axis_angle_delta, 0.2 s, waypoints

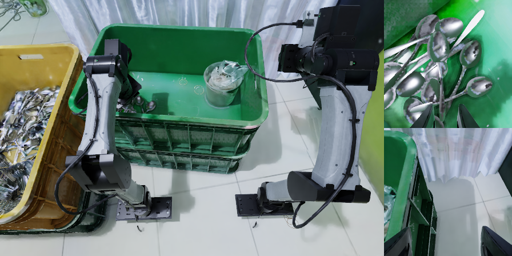R 330 -253 522, 78 -6 -62, -8 -100 0, 59. L 328 257 358, 33 14 -94, 72 -68 15, 21. Camera -120 33 941, 48 0 -87, -3 -100 -2

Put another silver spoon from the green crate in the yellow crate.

right position: 0.0 0.0 0.0; rotation: 0.28 -0.96 -0.04 0.1; gripper: 6.0
left position: 0.2 -0.5 -3.8; rotation: -0.45 0.84 0.30 4.6; gripper: 2.2
